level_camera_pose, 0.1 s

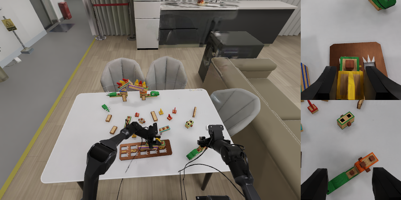R 310 675 353, 1 74 67, 100 -1 1, 50. L 56 829 422, 70 71 1, 2 0 -100, 30. Camera 907, 0 72 69, 100 0 0
R578669338501574567600499501050 L514707355570571501502500400030

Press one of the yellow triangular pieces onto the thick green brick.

R578669338501574567600498501051 L514708355569572502503500400000
